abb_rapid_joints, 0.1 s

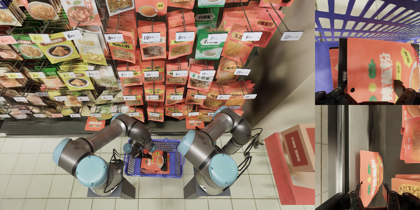R joints 44 32 66 -64 49 -113, 517 -351 238, 91 0 -41, 41 0 91, 48. L joints 59 41 41 -4 116 -26, 286 109 121, -7 -47 -88, -12 -87 48, 88. Camera -143 -10 1857, 50 1 -87, -1 -100 -2
T_ROB_R: MoveAbsJ [44.3,31.6,65.6,-64.4,48.8,-112.8], vmax, fine, tool0;
T_ROB_R: g_MoveTo 47.6;
T_ROB_L: MoveAbsJ [59.3,41.1,41.4,-4.4,116.2,-25.7], vmax, fine, tool0;
T_ROB_L: g_MoveTo 87.6;

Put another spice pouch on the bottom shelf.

T_ROB_R: g_MoveTo 48.4;
T_ROB_L: MoveAbsJ [56.8,39.6,44.1,-7.1,115.5,-28.4], vmax, fine, tool0;
T_ROB_L: g_MoveTo 47.6;
